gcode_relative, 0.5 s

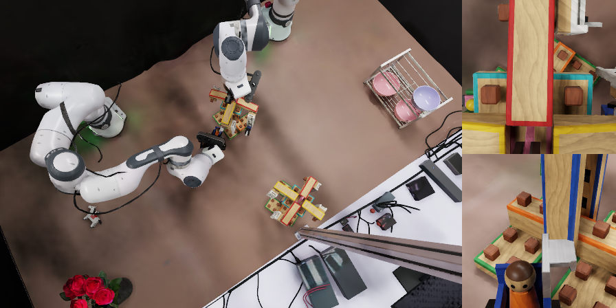R 353 -88 73, -51 62 -60, 78 62 -2, 35. L 311 31 285, 0 1 -100, 61 -79 -1, 6. Camera 724 -233 1329, -19 12 -97, 53 85 0

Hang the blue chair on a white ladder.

T1 G91 G1 X-11.5 Y8.1 Z0.0 A2.6 B1.9 C0.0 S0.4
T2 G91 G1 X0.8 Y-0.2 Z0.4 A0.1 B-0.3 C0.1 S0.0
